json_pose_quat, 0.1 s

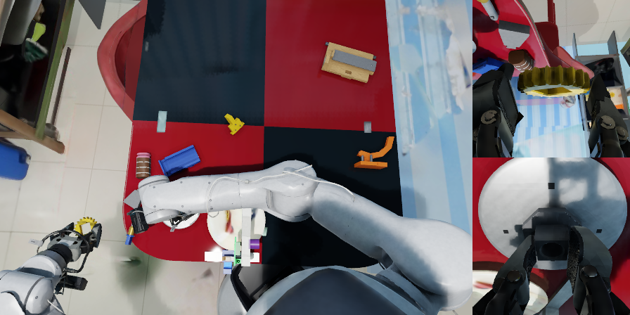R 421 72 37, 0 1 -100, 94 -34 0, 29. L 516 297 138, 35 -36 -87, 75 66 3, 64. Camera 253 -33 994, 17 -14 -97, -64 -77 0
{"right": {"position": [0.421, 0.072, 0.037], "rotation": [0.005, -0.820, -0.573, -0.003], "gripper": 0.029}, "left": {"position": [0.516, 0.297, 0.138], "rotation": [0.242, 0.404, 0.877, -0.093], "gripper": 0.064}}

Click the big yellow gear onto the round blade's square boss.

{"right": {"position": [0.421, 0.073, 0.031], "rotation": [0.003, -0.819, -0.573, -0.003], "gripper": 0.000}, "left": {"position": [0.515, 0.304, 0.138], "rotation": [0.236, 0.389, 0.884, -0.102], "gripper": 0.023}}
